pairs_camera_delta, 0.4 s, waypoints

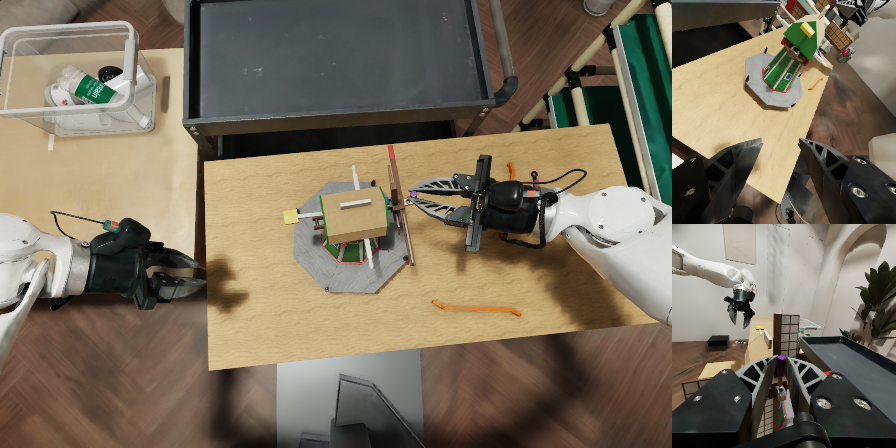R 130 -42 601, -96 -15 24, 19 -97 17, 9. L -233 83 635, 71 16 69, 51 56 -65, 42. Camera 861, 0 -24 -97

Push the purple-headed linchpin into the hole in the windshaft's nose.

R: position x=-7 y=-2 z=+8 rotation rx=+1.9 ry=-0.9 rz=-1.7 grip=-9 | L: position x=+0 y=+1 z=+0 rotation rx=-0.3 ry=+0.3 rz=-0.3 grip=+1
